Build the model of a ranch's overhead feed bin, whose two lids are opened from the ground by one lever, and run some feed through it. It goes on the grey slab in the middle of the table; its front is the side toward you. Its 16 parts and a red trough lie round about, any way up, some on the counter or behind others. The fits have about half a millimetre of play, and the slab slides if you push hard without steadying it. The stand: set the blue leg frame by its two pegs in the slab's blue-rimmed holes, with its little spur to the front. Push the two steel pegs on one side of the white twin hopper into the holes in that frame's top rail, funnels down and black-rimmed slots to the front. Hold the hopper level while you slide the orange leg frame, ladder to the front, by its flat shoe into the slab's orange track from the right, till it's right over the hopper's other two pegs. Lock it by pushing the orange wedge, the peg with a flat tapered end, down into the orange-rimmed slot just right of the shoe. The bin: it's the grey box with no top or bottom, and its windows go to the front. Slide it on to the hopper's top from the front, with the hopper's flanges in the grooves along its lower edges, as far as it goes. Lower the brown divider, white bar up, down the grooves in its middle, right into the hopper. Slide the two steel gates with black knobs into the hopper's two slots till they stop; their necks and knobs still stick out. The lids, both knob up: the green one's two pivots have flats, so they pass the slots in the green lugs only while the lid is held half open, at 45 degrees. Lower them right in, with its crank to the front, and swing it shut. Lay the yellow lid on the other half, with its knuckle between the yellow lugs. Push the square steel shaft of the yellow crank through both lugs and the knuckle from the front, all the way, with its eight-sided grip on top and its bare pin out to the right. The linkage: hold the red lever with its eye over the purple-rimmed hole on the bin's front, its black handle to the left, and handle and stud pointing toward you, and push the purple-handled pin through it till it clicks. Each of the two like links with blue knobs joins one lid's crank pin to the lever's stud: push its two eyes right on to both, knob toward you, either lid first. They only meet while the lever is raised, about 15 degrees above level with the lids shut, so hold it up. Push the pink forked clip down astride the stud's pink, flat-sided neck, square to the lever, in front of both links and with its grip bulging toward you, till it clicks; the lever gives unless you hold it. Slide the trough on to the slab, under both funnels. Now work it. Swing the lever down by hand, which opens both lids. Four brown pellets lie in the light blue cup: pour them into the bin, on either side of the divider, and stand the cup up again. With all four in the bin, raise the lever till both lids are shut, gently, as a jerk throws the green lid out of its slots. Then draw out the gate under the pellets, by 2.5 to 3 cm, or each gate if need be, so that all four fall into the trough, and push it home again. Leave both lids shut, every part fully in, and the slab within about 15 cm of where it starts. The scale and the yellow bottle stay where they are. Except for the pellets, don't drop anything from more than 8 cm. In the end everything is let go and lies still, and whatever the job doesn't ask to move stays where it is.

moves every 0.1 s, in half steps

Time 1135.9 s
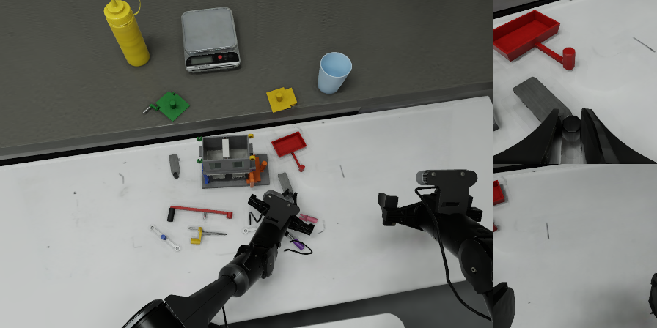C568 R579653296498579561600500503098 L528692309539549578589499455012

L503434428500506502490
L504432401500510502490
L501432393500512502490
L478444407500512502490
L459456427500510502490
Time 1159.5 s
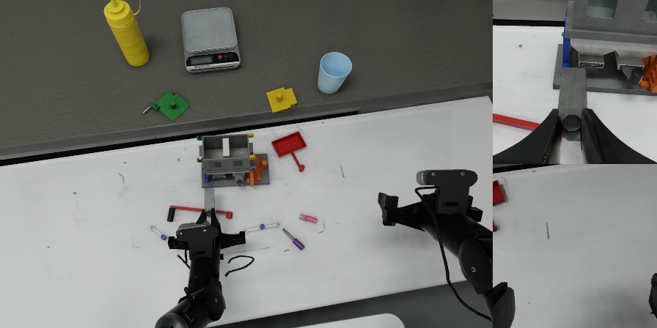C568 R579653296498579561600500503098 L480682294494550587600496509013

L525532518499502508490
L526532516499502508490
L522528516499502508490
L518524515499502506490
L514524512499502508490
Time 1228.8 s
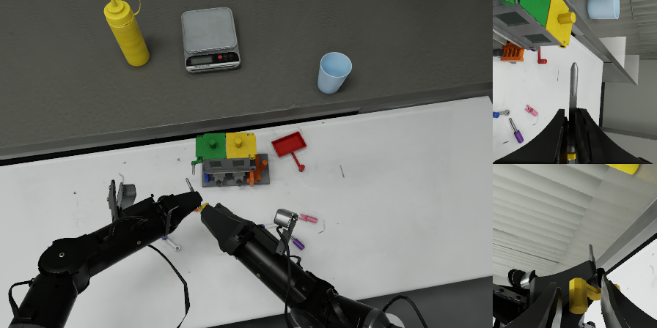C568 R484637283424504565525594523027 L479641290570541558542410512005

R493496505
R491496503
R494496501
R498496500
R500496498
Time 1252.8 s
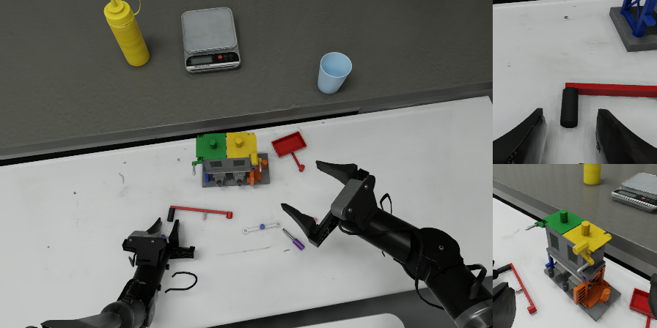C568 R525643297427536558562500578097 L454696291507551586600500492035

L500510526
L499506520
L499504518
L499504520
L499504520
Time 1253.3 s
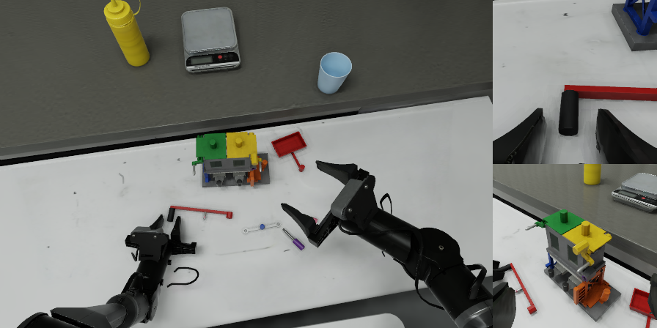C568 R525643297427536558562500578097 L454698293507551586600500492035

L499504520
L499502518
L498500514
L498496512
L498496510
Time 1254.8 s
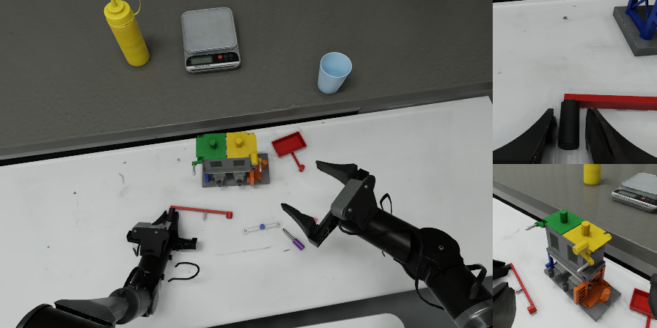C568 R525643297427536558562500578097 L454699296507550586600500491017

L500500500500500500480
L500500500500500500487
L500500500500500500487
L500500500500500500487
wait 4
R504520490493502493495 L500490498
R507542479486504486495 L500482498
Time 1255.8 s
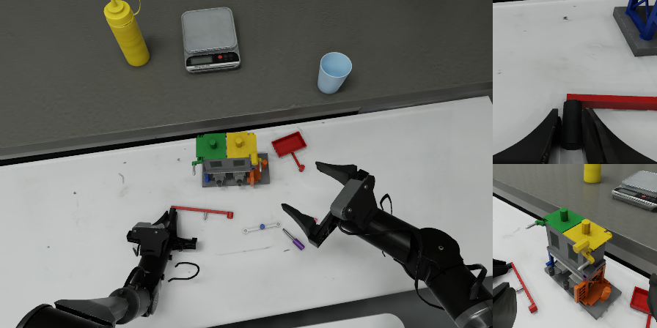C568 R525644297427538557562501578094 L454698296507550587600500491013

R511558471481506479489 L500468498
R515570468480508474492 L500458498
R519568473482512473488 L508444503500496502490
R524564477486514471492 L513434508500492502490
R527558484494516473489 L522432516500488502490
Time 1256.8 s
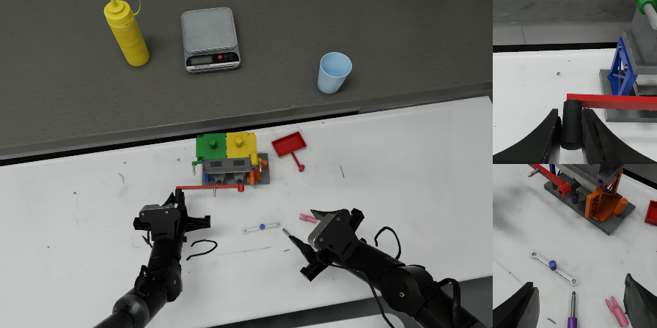C568 R530667282446567551567497574059 L462679303496547588600498506013

R519530507520510489488 L547484510496496501490
R517526507521510493491 L542494505493498503490
R515524506521508497494 L534500505493502503490
R515524506520506499500 L529502511496504501490
R515526506518504501500 L520504517496506501490
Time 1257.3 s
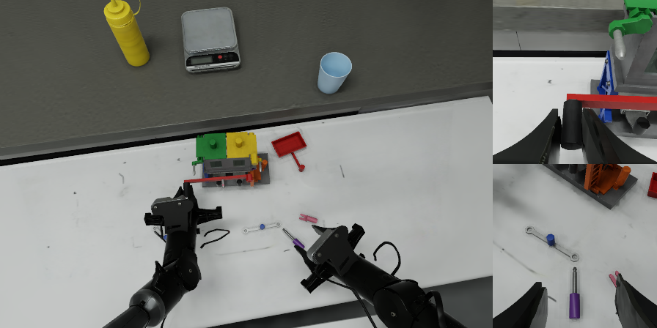C568 R533676278451569553570495571048 L466677306491548587599498511014

R515530506516504503500 L517508521496506501490
R512530504511500506500 L514508512496508501490
R502528500509496508500 L513506506496508501490
R492520499506492511500 L512504500498508502490
R482506499508490511500 L512502500498508502490
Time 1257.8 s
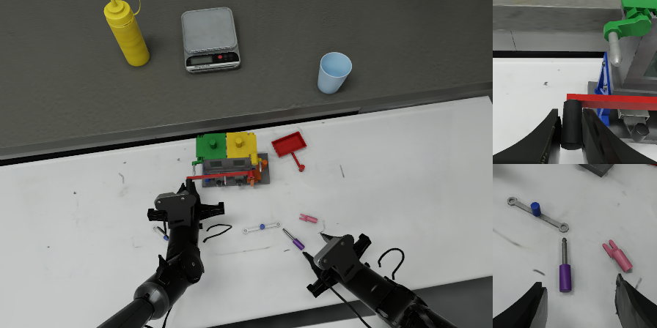C568 R539684276456571554574495567048 L467678308491549587599499511014

R478502498508490513500 L512500498498508502490
R476502496506490511500 L512500498498508502490
R478504497504490511500 L512498500498506502490
R479504495504490511500 L508498499
R477504494504488511500 L506496501
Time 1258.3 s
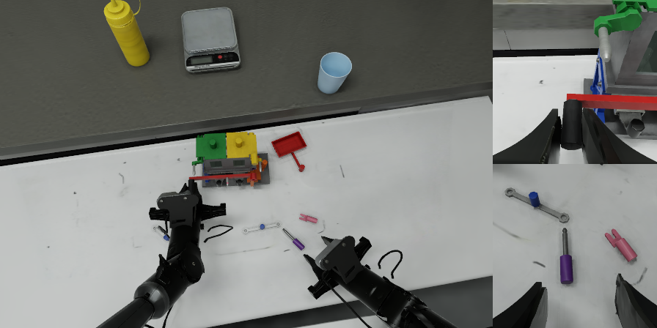C568 R540687275456573553575497566048 L468678308493550587600500509014

R477504492504488513500
R477502494504488513500
R474496496506488511500
R472492496508488511500
R472492498509488509500
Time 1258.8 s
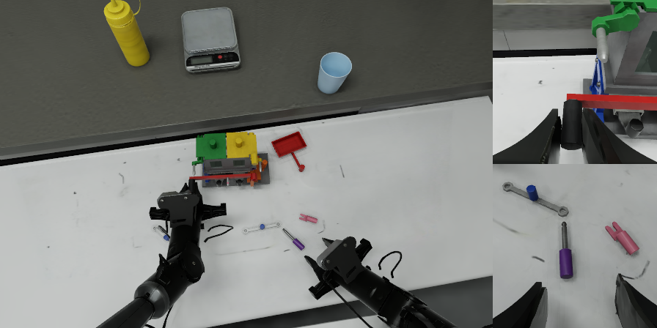C568 R540689274456573552576499566048 L469678308493550586600500508014

R470492497509486509500
R470490497509486509500
R472488498509488509500
R478488500509490509500
R484488501507494509500
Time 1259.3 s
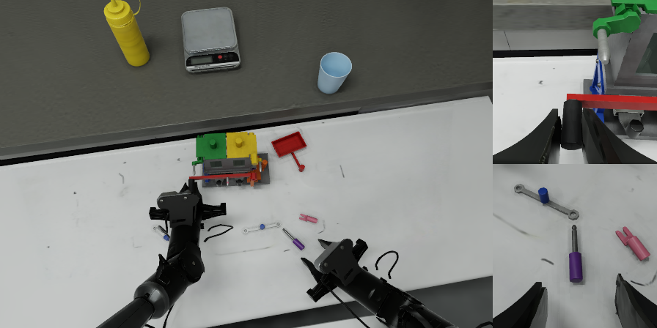C568 R538689273452571551572500569048 L469678308493550587600500509014

R488490502505496507500
R493492503
R499496504
hold
hold
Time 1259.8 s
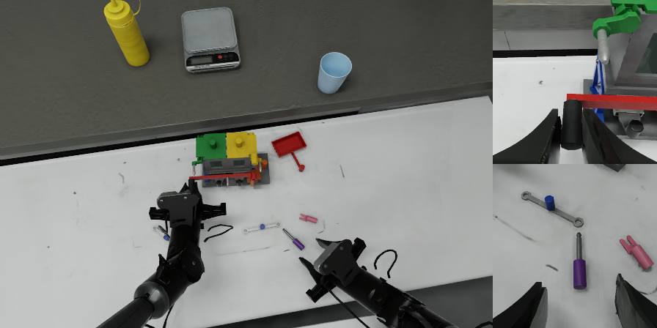C568 R537688274449569551571499571048 L469678308493550587600500509014

hold
hold
R491512509500502502485
R483522516500500502485
R478528521502498500492
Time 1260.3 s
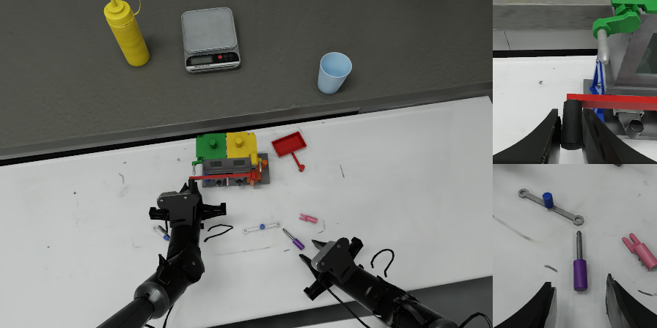C568 R536691275450570550571501570034 L469678308493550587600500509014

R476526523
R481514519
R480508521506500503500
R481504519506500503500
R481504517506498503500
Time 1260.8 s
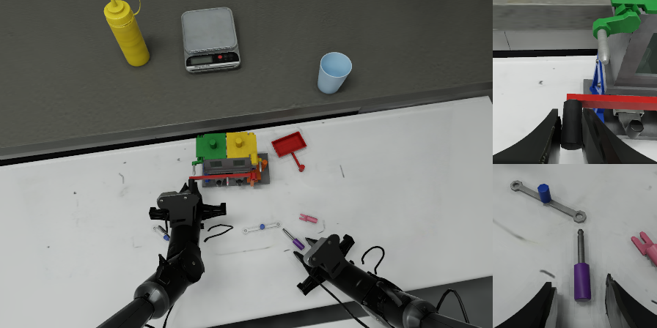C568 R534697277450571550571501570034 L469678308493550587600500509014

R485498516506498503500
R486498514506498503500
R486498514506500503500
R485498516506500503500
R485498516
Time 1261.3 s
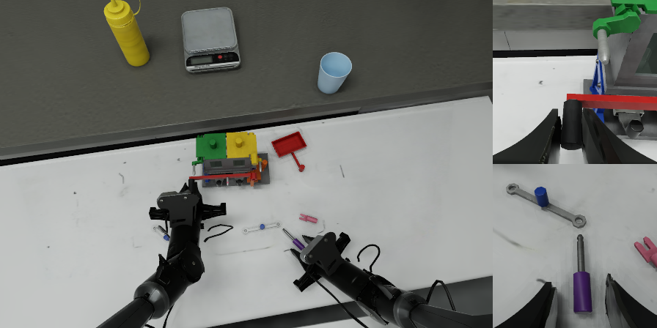C568 R532698279449569551572502570034 L469678308493550587600500509014

R488502512
R491500507
R495500503
hold
hold
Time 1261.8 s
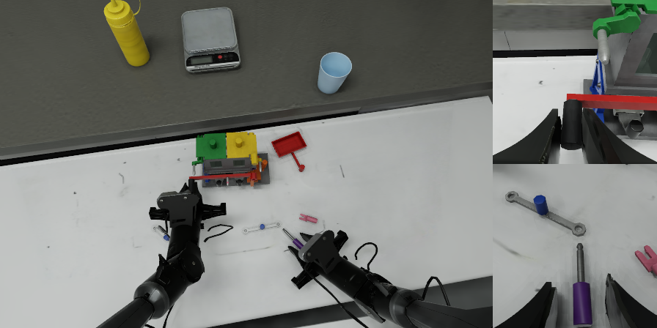C568 R531698280448568552572501570034 L469678308493550587600500509014

R498502502501498496466
R498502500501498496466
R502502500500500498481
R502502498498500498489
R502502498498500500489
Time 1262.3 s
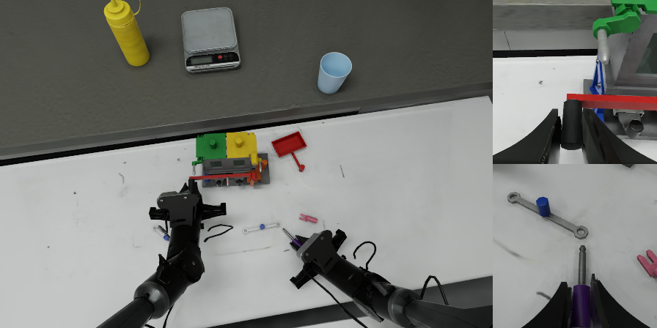C568 R530698280448568552571500571012 L469678308493550587600500509014

R502502498498500500489
hold
hold
hold
hold
hold
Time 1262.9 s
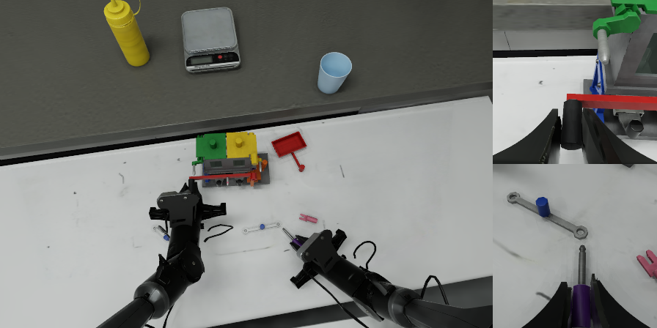C568 R530698280448568552571500571012 L469678308493550587600500509014

R502494498
R502488498
R502478498
R498468500
R485456508501506508490
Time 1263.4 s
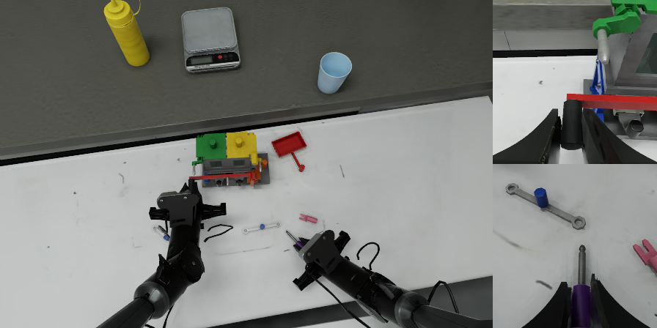C568 R532697279451572550572501570012 L469678308493550587600500509014

R469444519501512518490
R453440527501518529490
R446442532500526536490
R447446530498528540490
R449448530497530542490
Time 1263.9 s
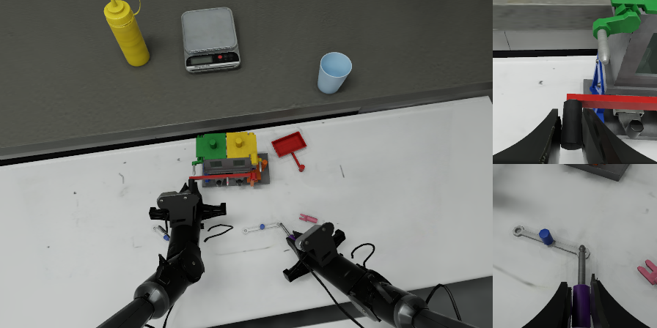C568 R526691282449568553580515558012 L469678308493550587600500509014

R451450531499530544490
R451452531499530544490
R452450533499532544490
R452448533501532543490
R454448533501532543490
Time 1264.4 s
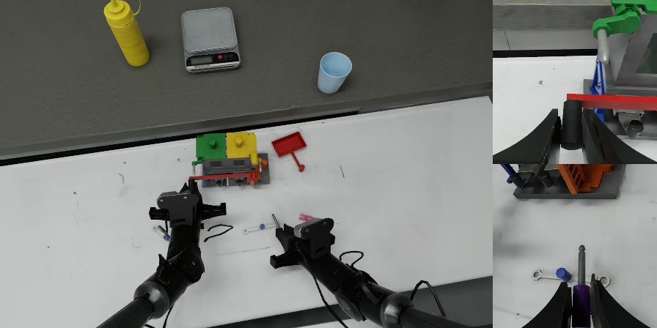C568 R520688285448561560585537537012 L469678308493550587600500509014

R454448533501532543490
R454446533501530543490
R454442533503530543490
R454440533503530543490
R454440533504530541490
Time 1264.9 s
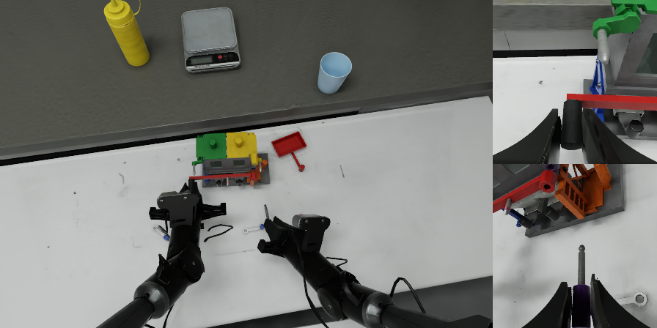C568 R513684289450554567581557514012 L469678308493550587600500509014

R456440532505526535490
R461442530507522532490
R469448529510516524490
R475454528511512518490
R480456525514506514490
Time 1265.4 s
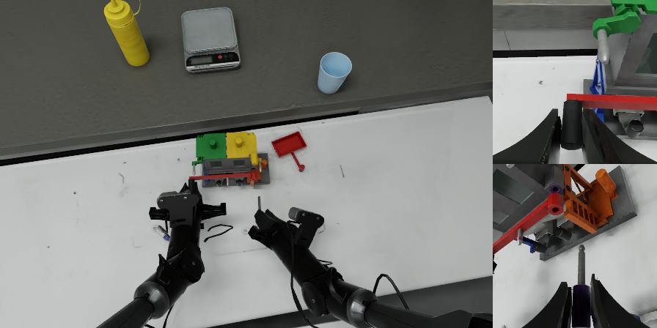C568 R508681293453551572574567501012 L469678308493550587600500509014

R482460525515502510490
R486462526515500508490
R487464528515500508490
R486462524517500507490
R485462518515498506490
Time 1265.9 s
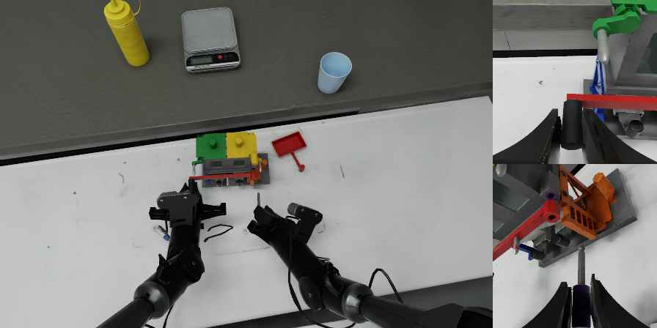C568 R508682295454551573573568499012 L469678308493550587600500509014

R486458514517498507490
R488456514517498507490
R488458514517498507490
R488458514517498507490
R488462510515498506490
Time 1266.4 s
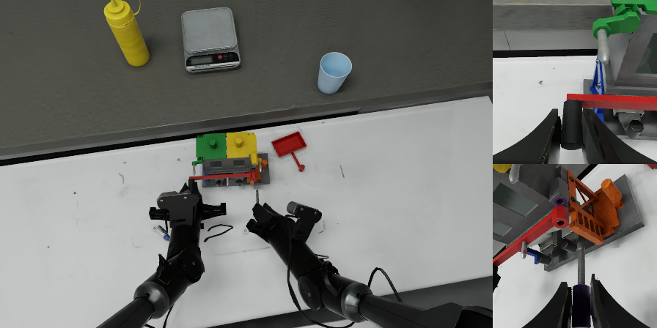C568 R507680296453548574572569501012 L469678308493550587600500509014

R493472507509498506490
R495480503506498503490
R496486499
R500492500
hold
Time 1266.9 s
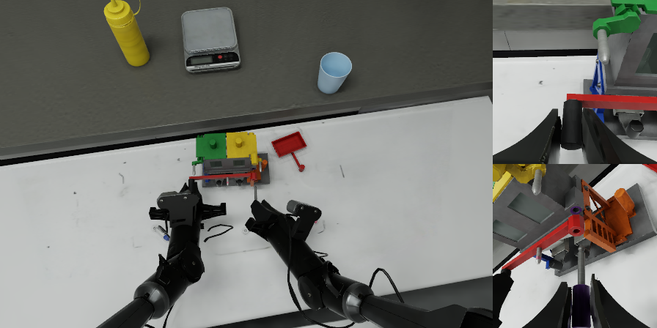C568 R506677297452544575571570504012 L469678308493550587600500509014

hold
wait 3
R500500502502498500490
R497498506506494501490
R499498508504496503490
R500502510
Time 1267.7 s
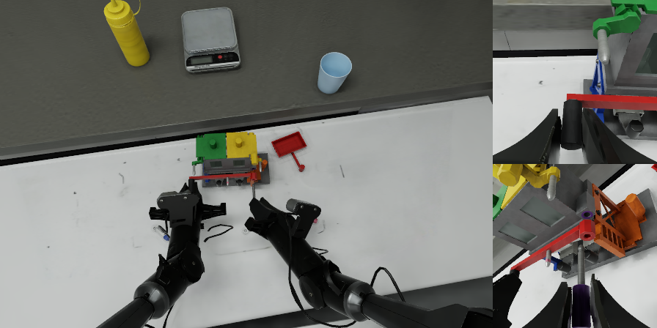C568 R505675298449542575570571509012 L469678308493550587600500509014

R502510511
R502510511
R501510508
R499510506
R499512504
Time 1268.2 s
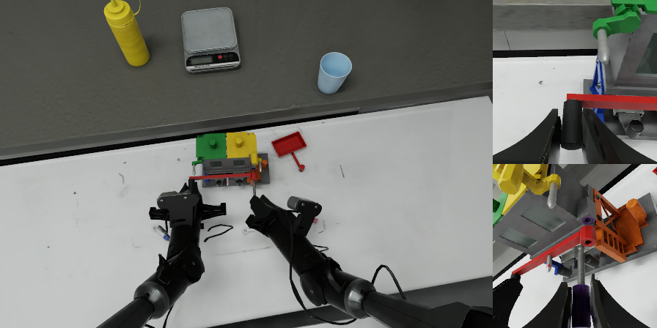C568 R505675299449541576570571509012 L469678308493550587600500509014

R501514504
R502514502
R500514502
R500510502
R500506502
hold
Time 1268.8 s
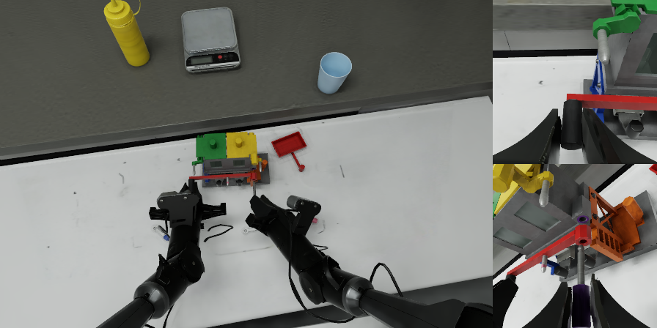C568 R505676300449542575570571508012 L469678308493550587600500509014

hold
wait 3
R502502498
R502504498
R502504498
R502502498
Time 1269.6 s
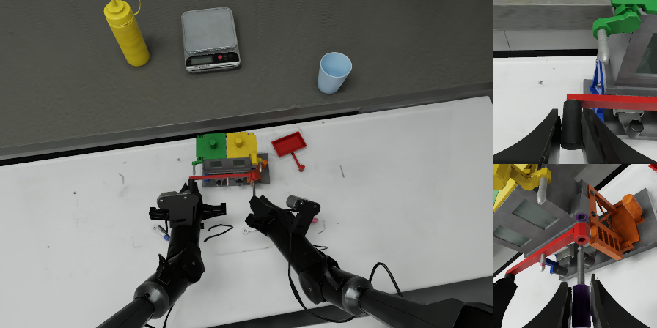C568 R505677299449542575570571507012 L469678308493550587600500509014

hold
R504502499
hold
hold
hold
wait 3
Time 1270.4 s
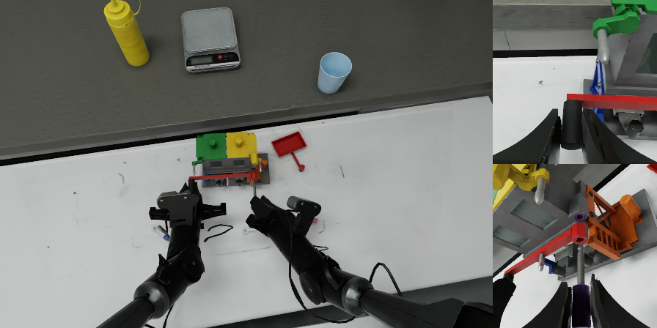C568 R506677299449542575570571507012 L469678308493550587600500509014

hold
R500498502
hold
R499498504
R499498506500500498490
R499498506
R497498506
R497498506
R495498507
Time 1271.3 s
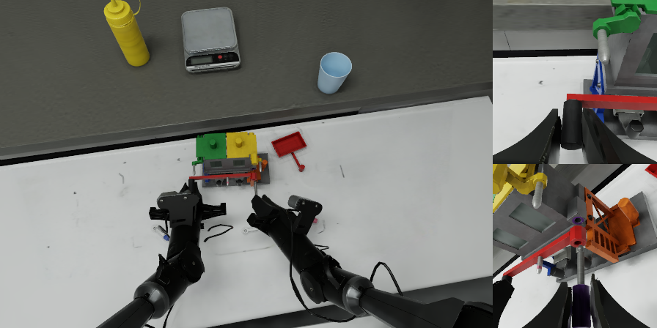C568 R506677300450542576570571507012 L469678308493550587600500509014

R495498507
R492498509
R492498509
R492498509
R492498509
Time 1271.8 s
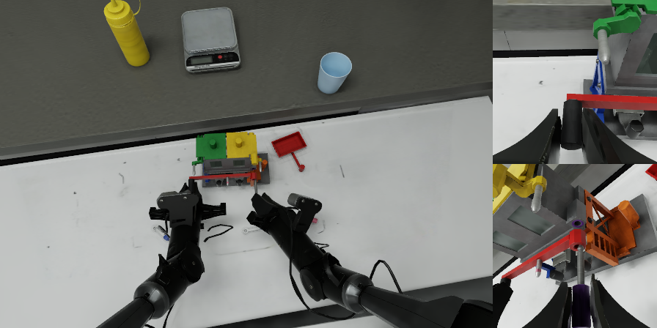C568 R506677301450542576571570507012 L468678308493550587600500509014

R494498509
R494498509
R495498507
R495496507
R495496507
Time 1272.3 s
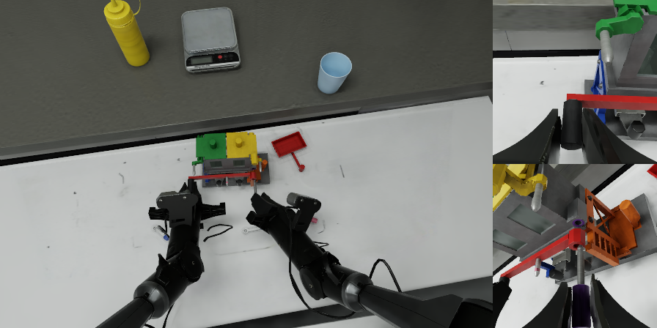C568 R506677301450543575571570508012 L468678308492550586600500509014

R497496508
R497496506
R499496506
R499498504 L502502498
L505502497
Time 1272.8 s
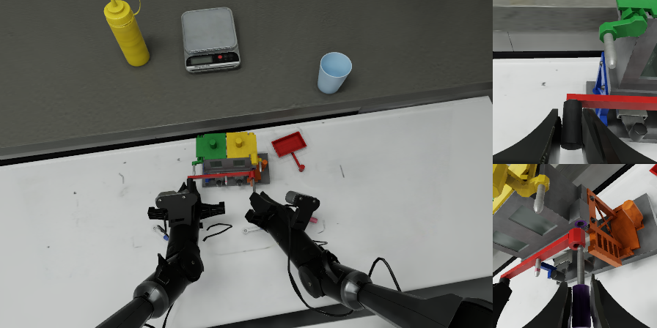C568 R505677302449543575571570508012 L468677308492549587600499510013

L505502497
L505502497
L505502497
L505502497
L505502497
L504502499
L504502499
L502502498
L502502498
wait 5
R501498496
R501498492
R502498488504500499490
R502498486
R503498484506498499490
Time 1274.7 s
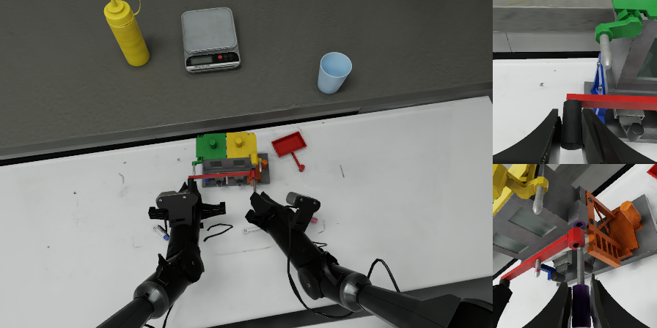C568 R506677302450542576570571507012 L468677308492549587600499509013

R503500482504496499490
R501500484
R498498486 L496502499
R498498488 L494500501
R498498488 L494500501
R498496488 L496500501
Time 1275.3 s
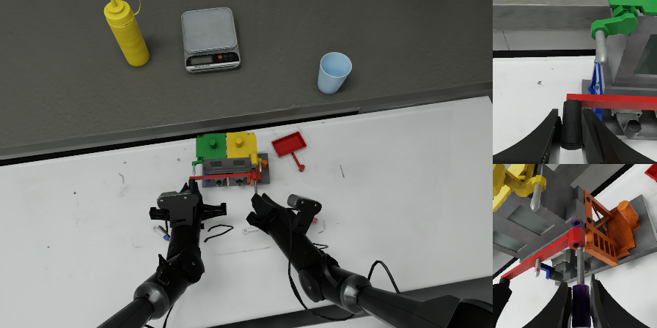C568 R506677301451542576571570507012 L469678308493550587600499508013

R498498488 L496500501
R498496489 L496500501
R495498491 L494498501
R497500493 L493498503
R499500496 L493498503
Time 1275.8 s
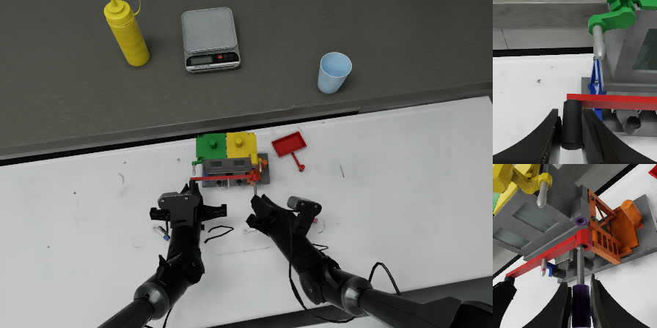C568 R506677300450541576571570509012 L469678307494550586600500507013

L493496503
L495496503
R500504498 L495496503
R500504498 L495496503
R500504498 L495496503
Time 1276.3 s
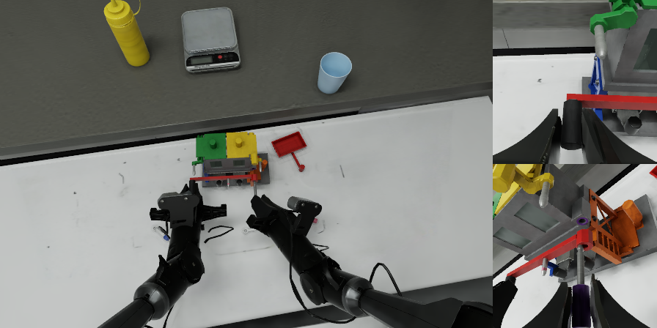C568 R506676300449540576571570510012 L469678307493550586600500508013

L497496504
L500496502
hold
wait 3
R498502500498504502490
R498504500493506503490
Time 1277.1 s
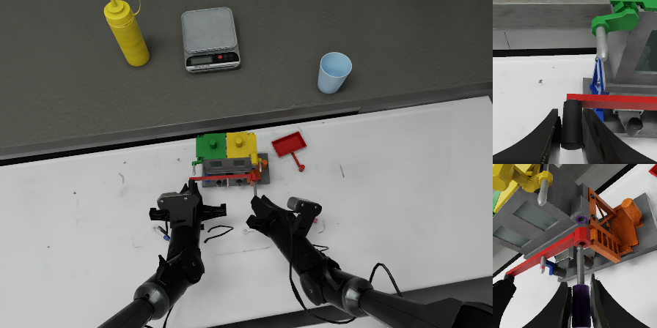C568 R506677300449541576571570509012 L469678307493550586600500508014

R500502500496506501490
hold
R497496504
R497494506
R495494505
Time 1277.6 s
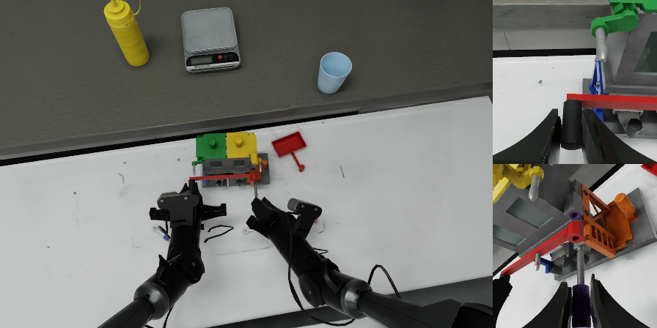C568 R506678299451543576571571506012 L469678307493550586600500508014

R495494505
R497496504
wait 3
R499500504
R501502506
R503502507
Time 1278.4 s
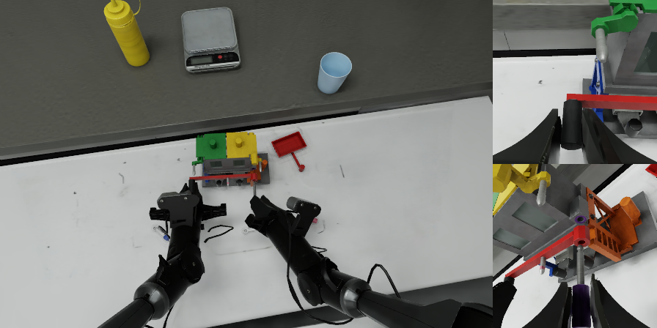C568 R506676300451542577570571506012 L469678307493550587600500508014

R503504507
R503504507
R501504506
R501504506
R501504506
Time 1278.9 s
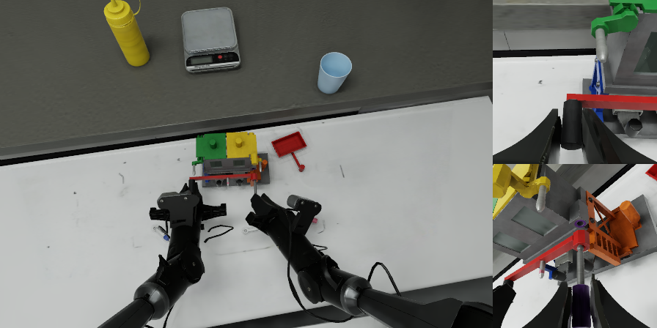C568 R506676301451541577570571507012 L469678307493550587600500508014

R501504506
R501504506
R501504508
R502504511
R502506511
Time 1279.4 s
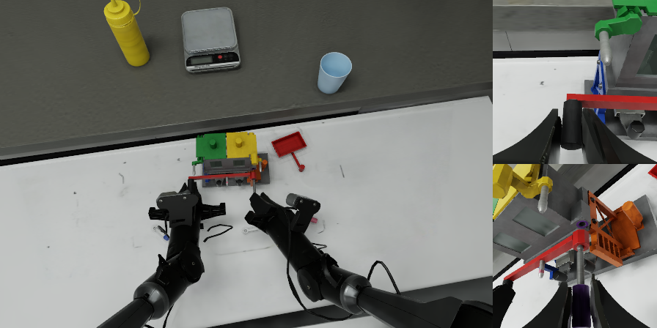C568 R505676301451542576570571507012 L468677308492549587600500509013

R504506511
R504504511
R504502513
R504502511
R505502509
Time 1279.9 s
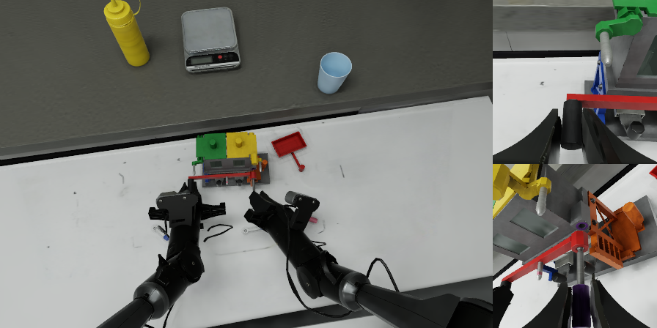C568 R505677302450542576571570507012 L468677308492549587600499509014

R505502507
R505502507
R505502507
R505502505
R504502503
hold
